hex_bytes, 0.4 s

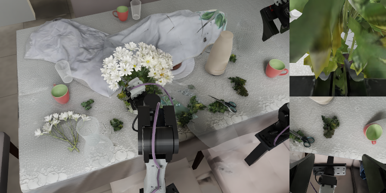R 491 558 709, -21 89 42, 88 -2 47, 87. L -61 746 577, -54 2 84, 82 -20 53, 13. Camera 867, 0 81 59, 100 0 0

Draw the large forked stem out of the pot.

8008008008008008000007FA8048058047FD802FA3
